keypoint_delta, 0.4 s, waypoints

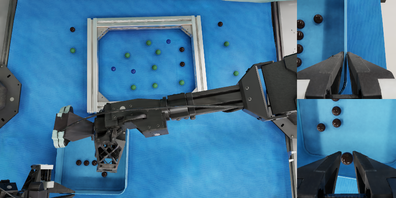R -85 696 22, -18 95 -25, 2 26 97, 14. L -184 730 -96, 73 68 -1, -2 0 -100, 3. Camera 791, 3 98 21, 100 -3 0

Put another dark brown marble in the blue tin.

R493543467505503512505496485 L500500500500500504500500495
